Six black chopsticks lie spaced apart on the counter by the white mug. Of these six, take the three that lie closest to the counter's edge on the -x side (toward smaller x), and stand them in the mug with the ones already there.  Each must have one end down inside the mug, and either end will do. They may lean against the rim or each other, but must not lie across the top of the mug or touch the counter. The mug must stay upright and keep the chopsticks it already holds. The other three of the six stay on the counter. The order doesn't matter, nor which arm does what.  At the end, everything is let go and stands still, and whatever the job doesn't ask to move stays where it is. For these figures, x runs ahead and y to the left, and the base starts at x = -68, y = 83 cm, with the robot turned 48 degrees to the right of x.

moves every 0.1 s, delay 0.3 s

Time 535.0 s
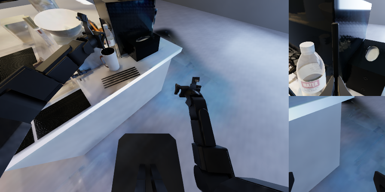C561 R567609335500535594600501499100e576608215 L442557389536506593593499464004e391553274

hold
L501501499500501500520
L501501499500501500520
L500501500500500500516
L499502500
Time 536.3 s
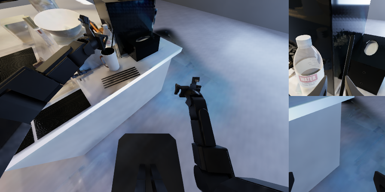C561 R567609335500535594600501499100e576608215 L442560386537514592593500462022e390553273

L533502476488510511500
L534496481489510511500
L532498485489509511500
L535502484489510511500e510496516
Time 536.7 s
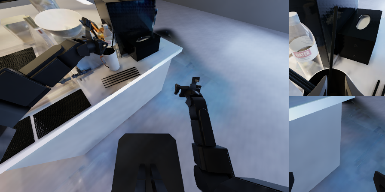C560 R564607338501535594600501498100e572606217 L442563379541536584589507454022e382546274

L539506483488511511500e514499519
L537508485489510511500
L531508487489510511500
L527512487488509511500
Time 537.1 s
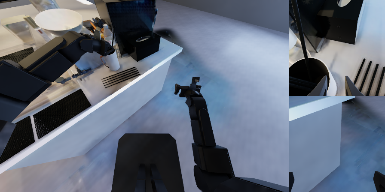C560 R564607338501535594600501498100e572606217 L451567373540559570582511444022e384543278

L523518488488508511500
L520522490487508512500
L514526491486507512500
L513527494487507512500
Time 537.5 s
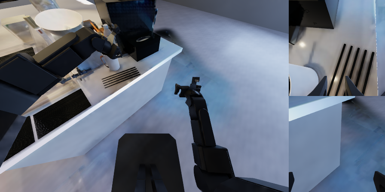C560 R564607338501535594600501498100e572606217 L463574367537577553572513431022e390542286

L510530493487506512500
L509532493486506512500
L505518497492504507500
L504515500493502506500
